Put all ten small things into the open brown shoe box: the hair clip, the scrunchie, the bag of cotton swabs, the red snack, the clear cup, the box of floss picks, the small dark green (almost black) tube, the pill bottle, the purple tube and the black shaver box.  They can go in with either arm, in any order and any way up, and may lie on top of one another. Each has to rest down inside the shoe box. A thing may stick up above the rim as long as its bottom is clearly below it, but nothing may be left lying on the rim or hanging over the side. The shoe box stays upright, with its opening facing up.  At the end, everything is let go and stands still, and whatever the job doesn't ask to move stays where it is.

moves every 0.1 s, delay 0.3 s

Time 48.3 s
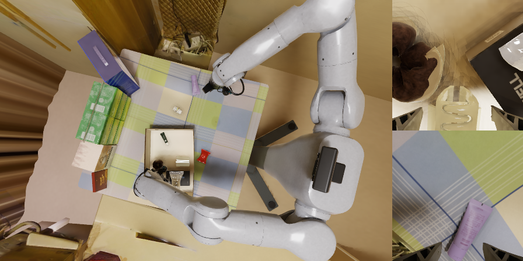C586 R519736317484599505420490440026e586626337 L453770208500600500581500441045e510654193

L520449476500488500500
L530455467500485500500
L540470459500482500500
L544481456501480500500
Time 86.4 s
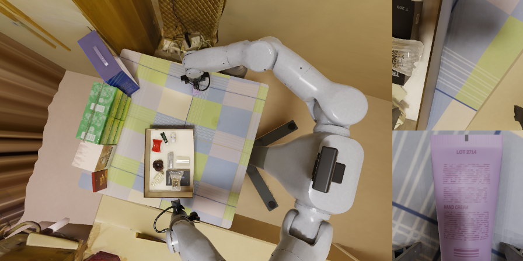C586 R499780336500600500401500485053e558667325 L477736176484598505522509403076e531607165

R499500497
R499499498
hold
hold
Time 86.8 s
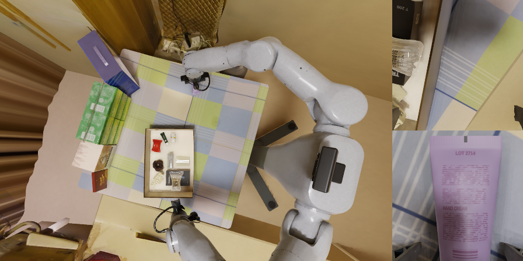C586 R499780336500600500401500485053e558667325 L477736176484598505522509403076e531607165

hold
hold
R500500500500500500460
R500500500500500500460
R500500500500500500460
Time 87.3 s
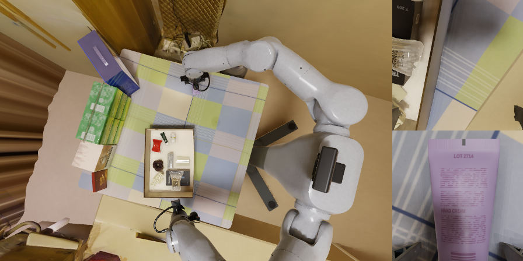C586 R499780335500600500401500485053e558667325 L477736176484598505522509403076e531607165

R500500500500500500474
R500500500500500500474
R500500500500500500474
R500489500
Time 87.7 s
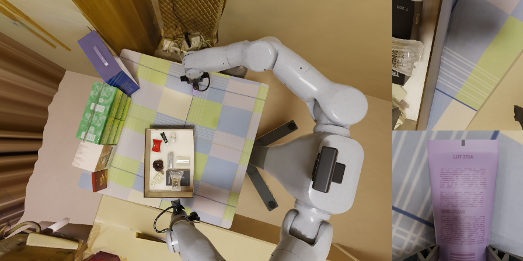C586 R499780335500600500401500485026e558667325 L477736176484598505522509403076e531607165

R500478500
R499458503
R500444504
R497434500501494501490
R496432495501489501490
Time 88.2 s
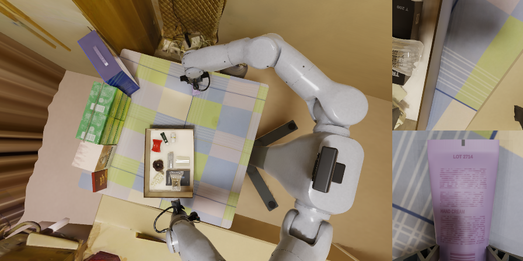C586 R498776334500600499401500485026e559664326 L477736176484598505522509403076e531607165

R492444476500484501490
R488456461500480501490
R486475444500475501490
R483488436500472501490
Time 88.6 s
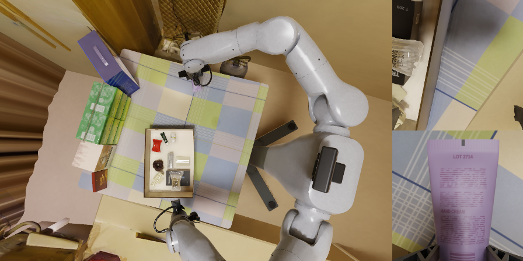C586 R498749331501600500403501474026e564647331 L477736176484598505522509403076e531607165

R485497432500470500490
R485499432500469500490
R486502432500469499490
R485502432501469500490
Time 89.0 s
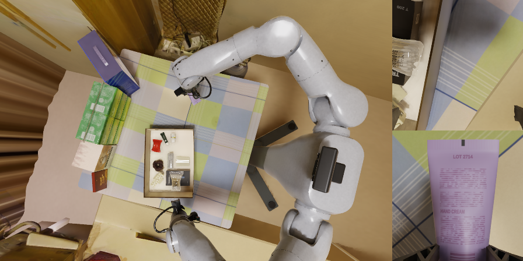C586 R492740310500600500418499442026e559641325 L477736176484598505522509403076e531607165

R484502432501470500490
R485501431500471500490
R485505431500473500490
R486508432500475500490
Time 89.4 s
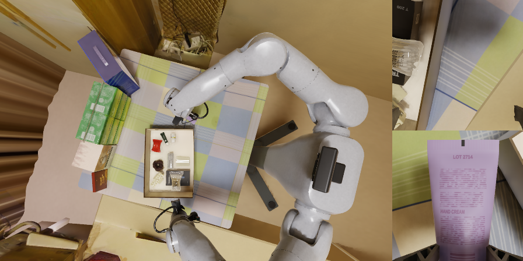C586 R486740283500600500451500413026e549641311 L477736176484598505522509403076e531607165

R488524440500480500490
R490539450500483500490
R497551469501491499490
R501556483
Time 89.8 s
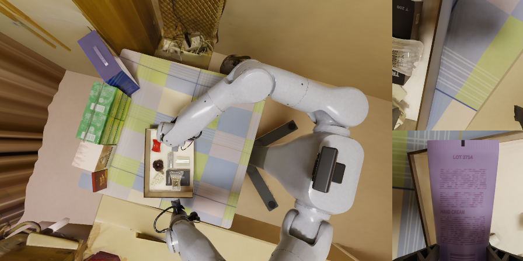C586 R479742257499600500486500401026e540647293 L477736176484598505522509403076e531607165

R503551494
R504544498
R503532500
R503524500
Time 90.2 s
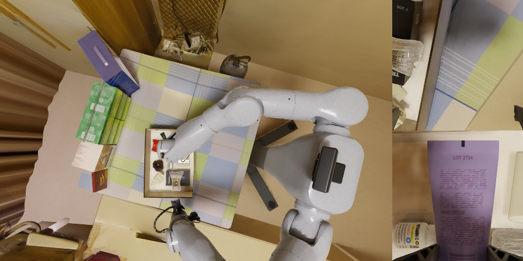C586 R476760246499600500497500400026e538661279 L477736176484598505522509403076e531607165

R502518500
R501515500
R501509500
R501504500
